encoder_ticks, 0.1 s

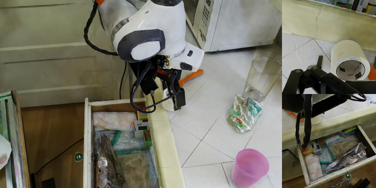R joints -12 18 7 -134 -4 161 2, 548 -40 34, 13 1 -99, 7 100 2, 88. Camera 239 -527 641, 27 64 -72, 92 -39 0
1917,2255,2122,520,2002,3885,2068,88

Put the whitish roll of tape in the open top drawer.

1914,2259,2125,528,2006,3875,2064,48
